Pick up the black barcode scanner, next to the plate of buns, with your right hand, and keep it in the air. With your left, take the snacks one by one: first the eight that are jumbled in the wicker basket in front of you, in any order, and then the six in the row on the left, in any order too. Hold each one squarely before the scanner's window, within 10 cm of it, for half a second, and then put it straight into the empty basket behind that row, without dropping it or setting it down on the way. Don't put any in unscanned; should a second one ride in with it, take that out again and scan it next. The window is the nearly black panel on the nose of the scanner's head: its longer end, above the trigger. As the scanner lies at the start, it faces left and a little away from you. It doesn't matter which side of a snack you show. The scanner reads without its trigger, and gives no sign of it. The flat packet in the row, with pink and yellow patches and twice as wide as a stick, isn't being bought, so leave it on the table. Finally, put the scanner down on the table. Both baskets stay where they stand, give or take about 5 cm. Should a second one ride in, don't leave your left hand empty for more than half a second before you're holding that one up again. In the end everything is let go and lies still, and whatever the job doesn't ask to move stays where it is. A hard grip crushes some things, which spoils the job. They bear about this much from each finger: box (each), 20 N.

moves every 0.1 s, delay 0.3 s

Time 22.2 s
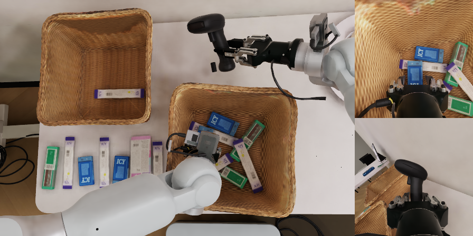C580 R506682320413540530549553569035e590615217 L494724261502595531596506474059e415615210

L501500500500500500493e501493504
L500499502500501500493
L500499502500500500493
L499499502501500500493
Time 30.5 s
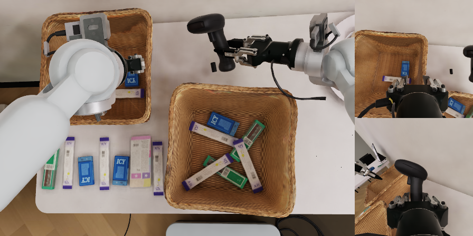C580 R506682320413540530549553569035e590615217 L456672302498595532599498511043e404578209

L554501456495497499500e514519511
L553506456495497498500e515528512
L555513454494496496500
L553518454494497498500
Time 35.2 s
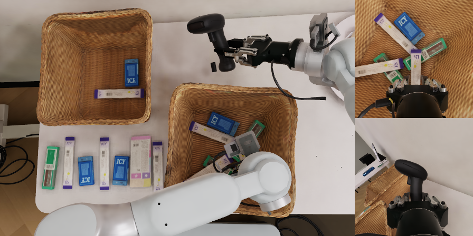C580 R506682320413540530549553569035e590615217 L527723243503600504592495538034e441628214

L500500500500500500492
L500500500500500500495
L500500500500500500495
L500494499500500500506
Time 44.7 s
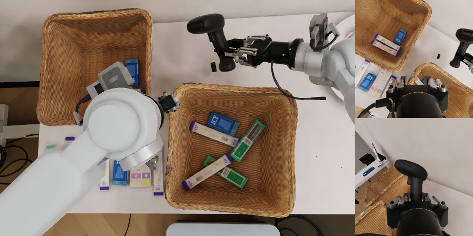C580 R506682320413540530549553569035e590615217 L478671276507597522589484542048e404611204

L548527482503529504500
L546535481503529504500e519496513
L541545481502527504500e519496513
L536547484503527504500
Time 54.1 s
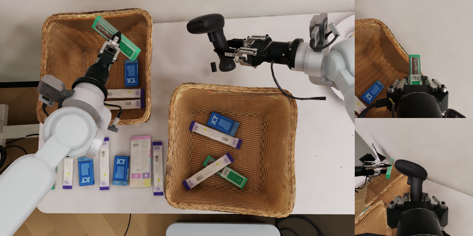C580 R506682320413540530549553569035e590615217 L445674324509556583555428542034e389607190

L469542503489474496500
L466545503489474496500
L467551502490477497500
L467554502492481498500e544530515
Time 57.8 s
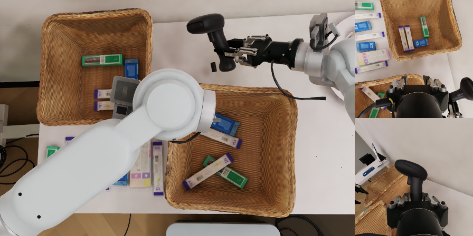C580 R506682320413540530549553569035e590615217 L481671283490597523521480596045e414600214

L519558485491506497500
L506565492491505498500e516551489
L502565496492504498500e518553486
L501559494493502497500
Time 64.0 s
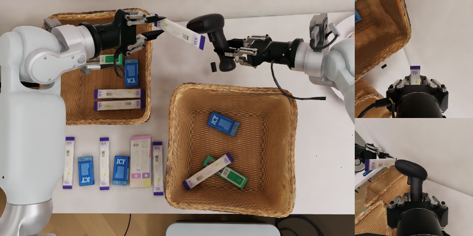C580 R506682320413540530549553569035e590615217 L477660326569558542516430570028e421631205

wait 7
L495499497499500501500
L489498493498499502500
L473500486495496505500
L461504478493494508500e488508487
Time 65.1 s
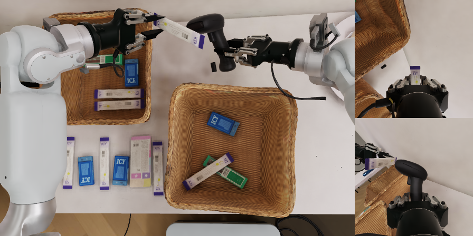C580 R506682320413540530549553569035e590615217 L477660325569559542516430570028e422632204

L453508473490493511500e486508485
L451510470488491512500
L447512471487490514500
L448515470486490516500
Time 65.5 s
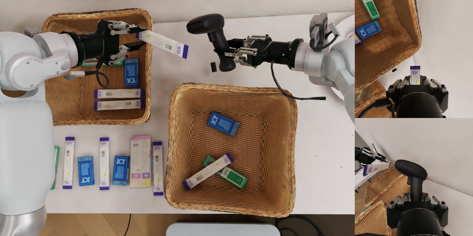C580 R506682320413540530549553569035e590615217 L465663318560569540518440578028e418633201

L450520470485490517500
L451521471484490517500
L453529473484490517500
L455537476485490518500
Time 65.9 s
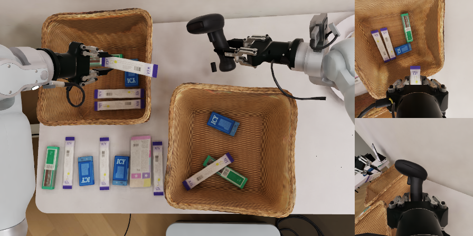C580 R506682320413540530549553569035e590615217 L443670305538587530516461591028e410631197

L469549481485490516500
L477554487486491514500
L490558492490494510500
L495558496493495507500
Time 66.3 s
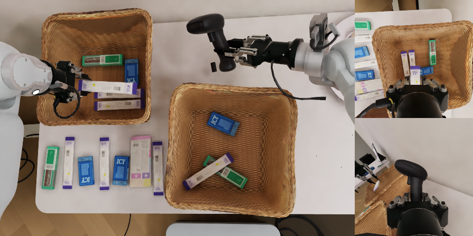C580 R506682320413540530549553569035e590615217 L425684295513598513507486599028e402621197

L497553497495496504500
L498547497497498502500
L496533498
L497524498
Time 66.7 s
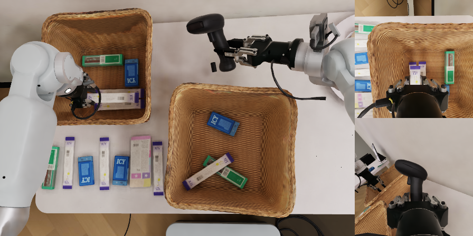C580 R506682320413540530549553569035e590615217 L421704293499600502500498600028e410623202

L498514500
L500508500
L499504501500500501514
L500502501500500501511
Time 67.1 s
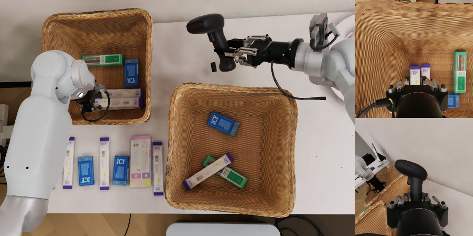C580 R506682320413540530549553569035e590615217 L421720292498600499499501600028e416627205

L500500501500500500508
L500499502
L500498502
L501498502
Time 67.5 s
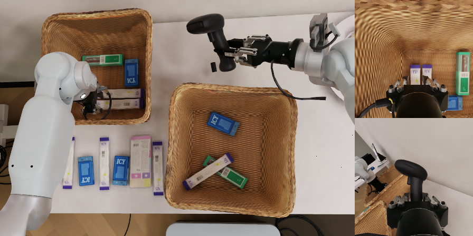C580 R506682320413540530549553569035e590615217 L421722292497600498499502600038e417627205

L501499502
hold
hold
hold
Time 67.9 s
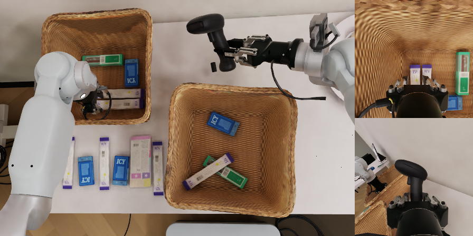C580 R506682320413540530549553569035e590615217 L421722292497600498499502600039e417627205

hold
L500492500
L500484500
L499465501502500500520
L499449501504500500520
L501438502506502500513
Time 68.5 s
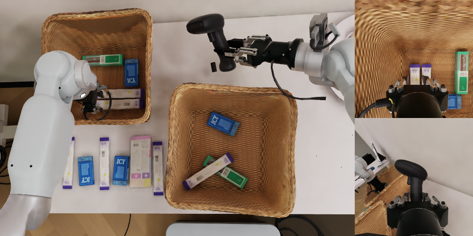C580 R506682320413540530549553569035e590615217 L421720292497600498499502600039e416626205

L504433503508503500500
L511433502510504500500
L515436499511506501500
L532448494510507502500
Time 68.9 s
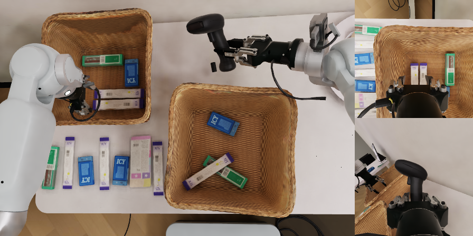C580 R506682320413540530549553569035e590615217 L421699292497600504499496600058e406622200

L545457491510507502500
L558472487509508501500
L562482486509508501500
L566493484506509502500
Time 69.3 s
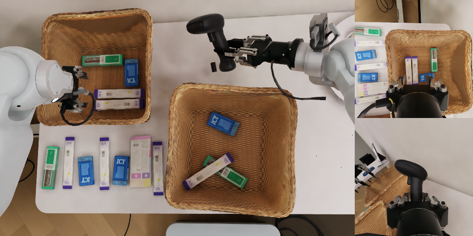C580 R506682320413540530549553569035e590615217 L430676291497598519505481598058e396613196

L569500483503509502500
L566504484501509502500
L564507485500508502500
L562514485497508502500
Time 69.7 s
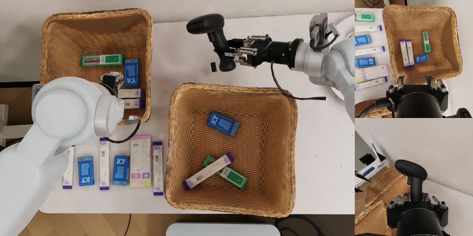C580 R506682320413540530549553569035e590615217 L455670286498596529515471595058e398613198

L561519485495508502500
L555528487494507502500
L551536487493507502500
L545545488492506501500
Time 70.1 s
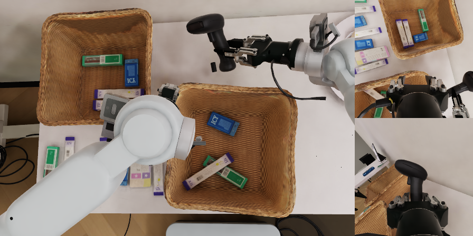C580 R506682320413540530549553569035e590615217 L482674280499596528527473593058e409612207

L541551489492506501500
L535556489493505501500
L531557490494504501500
L521553493495503501500
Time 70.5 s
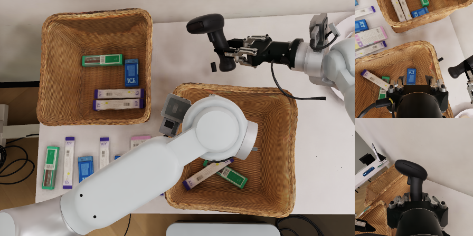C580 R506682320413540530549553569035e590615217 L504688275500598519537482591058e426618214

L513547496497502501500
L503533498
L500521497
L499509500
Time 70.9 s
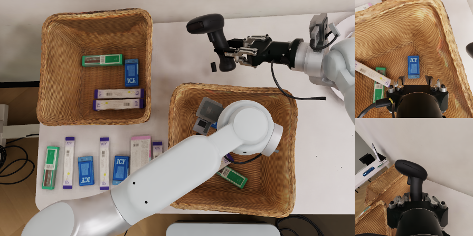C580 R506682320413540530549553569035e590615217 L516709272501599512543488589058e439627214

L500503499
hold
hold
L499504501498500500500
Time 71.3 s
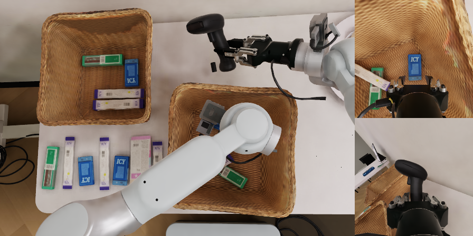C580 R506682320413540530549553569035e590615217 L517716272500599512543490590058e443630213

L498506502496500500500
L498506503496499500500
L497505503496499500500
L497505503496499500500
L497504503497499500500
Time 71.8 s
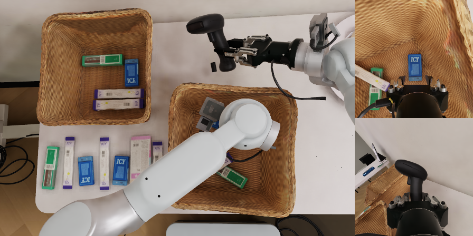C580 R506682320413540530549553569035e590615217 L517718272500600508544492590058e444630213

L497504502496499500500
L497505501495499500500
L497505502497499500500
L497505501
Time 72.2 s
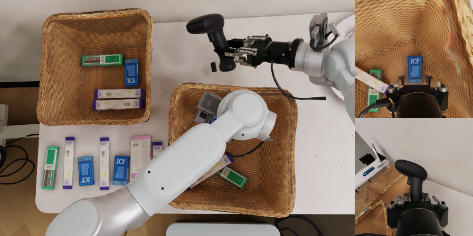C580 R506682320413540530549553569035e590615217 L516720273500600503543497590058e447630213

L499506500
L500506500
L500507499
L500508499
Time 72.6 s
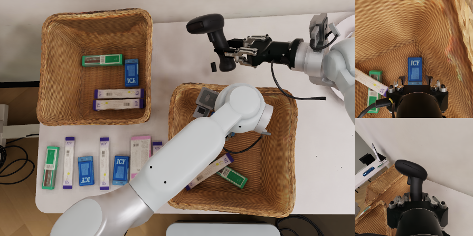C580 R506682320413540530549553569035e590615217 L515722274500600500542500591058e449630214

L500507499
L499504499499500500495
L499501500499500500495
L500501500500500500493
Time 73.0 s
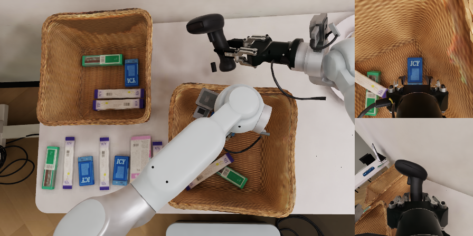C580 R506682320413540530549553569035e590615217 L515724274500600500542500591058e450631213

L501500499500500500493
L501500499500500500493
L500501499500500500493
L500501499500500500493
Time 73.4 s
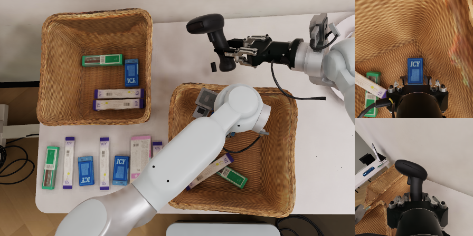C580 R506682320413540530549553569035e590615217 L515725274500600499542500591051e450631213

L500500500500500500493
L499500500500500500494
L500500500500500500495
L500495500500500500495
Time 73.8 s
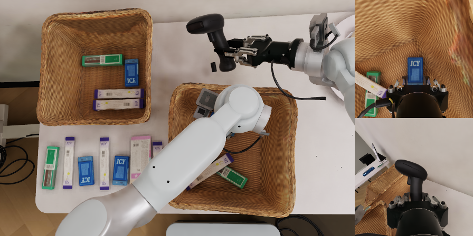C580 R506682320413540530549553569035e590615217 L515725273500600499542500591043e450631213

L499489500500500500506
L499472501500499499500
L500457503501499498500
L502442505504499494500
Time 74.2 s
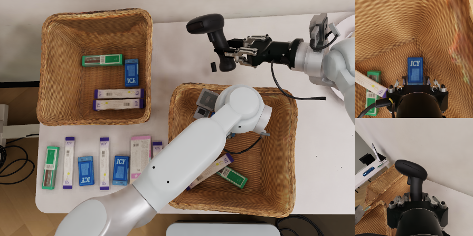C580 R506682320413540530549553569035e590615217 L515725273500600499542501591043e450631213

L503434503505498491500
L501431504506497487500
L502430506508496483500
L494434513509495481500
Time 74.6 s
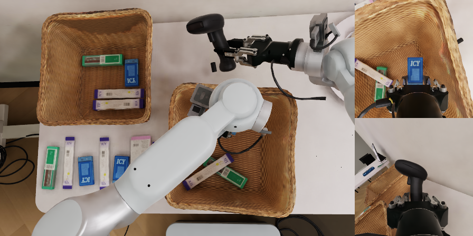C580 R506682320413540530549553569035e590615217 L514706273505600501540497592043e441627214

L490438518510494480500
L480447528509493479500e472520474
L474453535509494479500e482526473
L467465542509493479500
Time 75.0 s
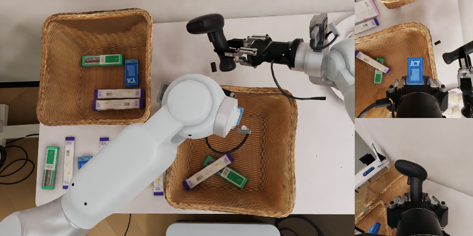C580 R506682320413540530549553569035e590615217 L514682276526596511532481593043e426624211

L463470546509492479500
L460478549507492481500e505521486
L460482551506493483500e518520495
L473488544504495485500
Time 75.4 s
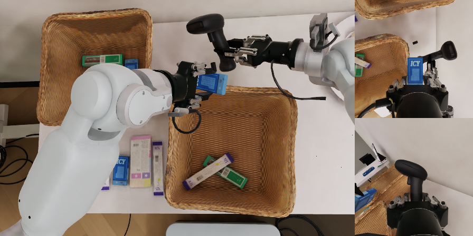C580 R506682320413540530549553569035e590615217 L503660293554579529512458590043e417632201

L478493541504495489500
L490497527502497493500e522505508
L498500515501498496500e526508507
L504499506500500497500
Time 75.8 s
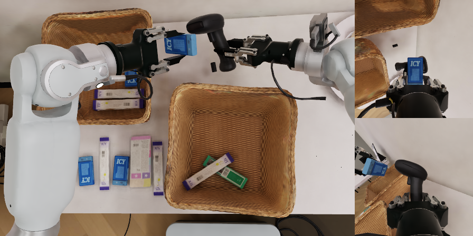C580 R506682320413540530549553569035e590615217 L489653312567562541495449586043e420638199

hold
hold
L501497500
L501498500
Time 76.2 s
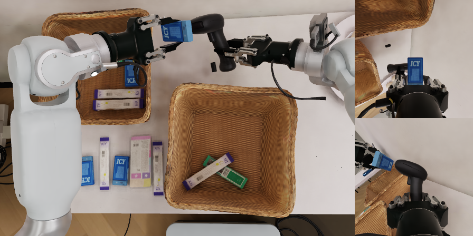C580 R506682320413540530549553569035e590615217 L488653318569558543491448585043e427639201

hold
hold
hold
hold
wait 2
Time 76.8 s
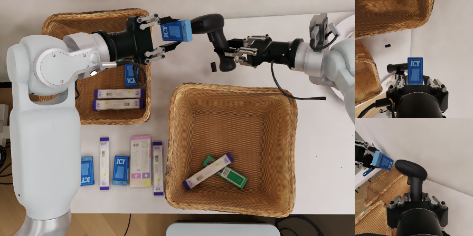C580 R506682320413540530549553569035e590615217 L487653318569558543491449585043e426639201

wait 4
L494500498500499501500
L487501497499499502500
L468511495497498507500
L454519493496496510500e491500495
L446526494494495514500e490498496
L446531494493495515500
L443536495492494518500
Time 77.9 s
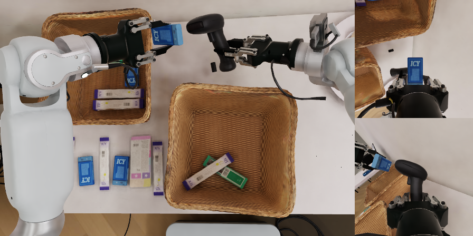C580 R506682320413540530549553569035e590615217 L479655316564564542493450586043e424638200

L444539495491493520500
L450544495490494520500
L453547494491494519500e489487504
L457552494491494518500e493490503
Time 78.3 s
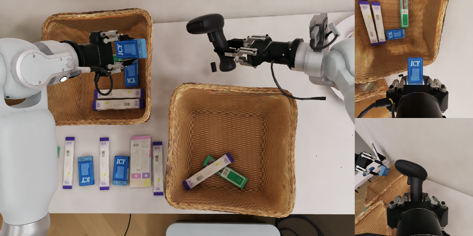C580 R506682320413540530549553569035e590615217 L457669314543581539497458591043e419636199

L458556495492495518500
L468558495493496514500
L473560495494496511500
L479554495496497507500
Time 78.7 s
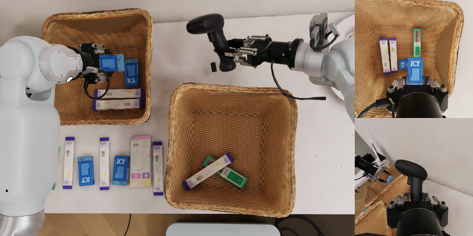C580 R506682320413540530549553569035e590615217 L438689313516594531499469595043e416632201

L485548495498499504500
L490537496
L495530495
L497518498
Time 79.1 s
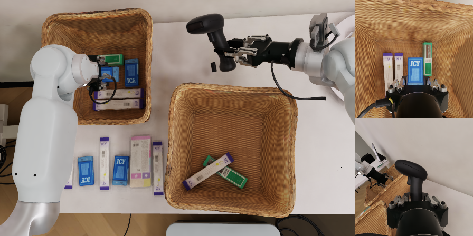C580 R506682320413540530549553569035e590615217 L429711312502597525499475597043e421633203

L497511498
L498505499499499500514
L499503500499500500512
L499501501500500501508
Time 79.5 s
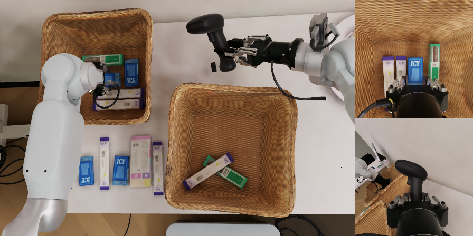C580 R506682320413540530549553569035e590615217 L427720311502597525499476597043e423634203

hold
hold
hold
hold
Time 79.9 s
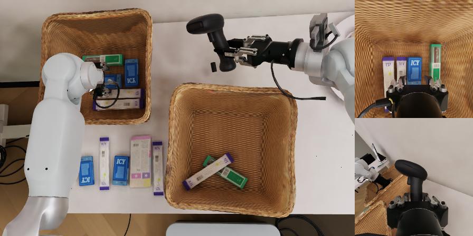C580 R506682320413540530549553569035e590615217 L427721311501597524498476597054e424634204

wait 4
L500493500
L500485500
L499466500501500500495
L499452501501501499495
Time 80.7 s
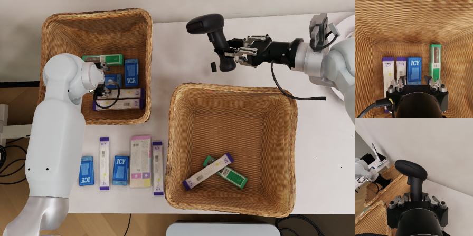C580 R506682320413540530549553569035e590615217 L427721311501597524498476597054e423634204

L501439503502505500493
L501433504503508501493
L507432500504515501494
L511436493504520501500
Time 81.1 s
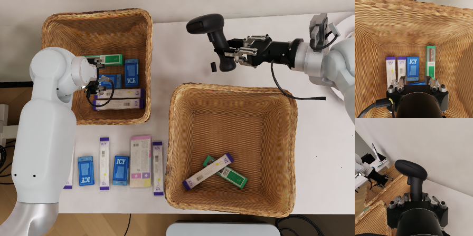C580 R506682320413540530549553569035e590615217 L426708310501597523500477597050e419632202

L521447481504523503500
L528455473504525504500
L536470465504528504500e465483480
L534478462504528505500
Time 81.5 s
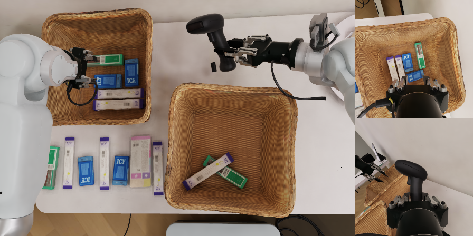C580 R506682320413540530549553569035e590615217 L430683306505596526523473594043e410627200

L537486462503529505500
L537492461503529505500e480487486
L534495461503528506500e480484488
L533495463503528507500
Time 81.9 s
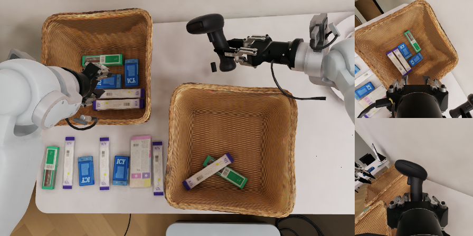C580 R506682320413540530549553569035e590615217 L444671292511595528558471576043e398623192

L536496464503528506500
L535498464502528506500
L533501463501528506500e492482501
L532502464501527506500e492478504
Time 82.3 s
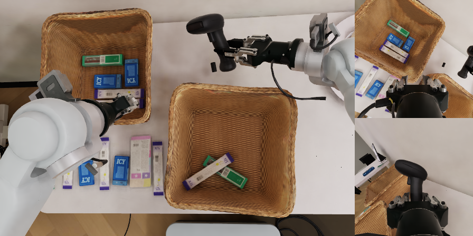C580 R506682320413540530549553569035e590615217 L456670278514595527583474549043e392619188

L530501465502527507500
L534503464502528507500
L535508464501528507500
L535510464500528506500e500428527
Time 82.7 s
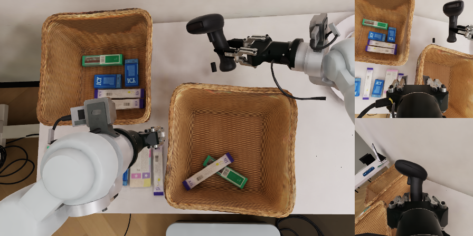C580 R506682320413540530549553569035e590615217 L469670263516596523598481511043e390614188

L526517468499528508500e510406534
L520525471499528509500
L512539477497528509500
L505549485494527508500e560432537
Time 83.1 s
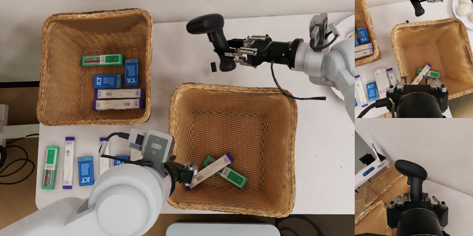C580 R506682320413540530549553569035e590615217 L486675246518597515594488467043e393598197

L494555498495523508500
L490558505495521506500
L493553502495516504500e541507521
L493546503497512504500e534512517
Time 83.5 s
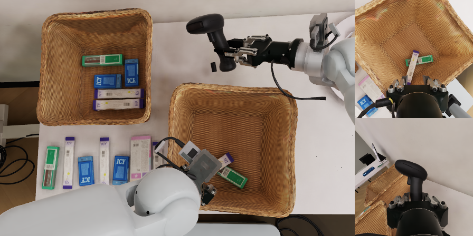C580 R506682320413540530549553569035e590615217 L494692236513599503573492432043e410570212

L496530502499507502500
L497518502499503501500
L499507502e513495504
L500502502e511492503
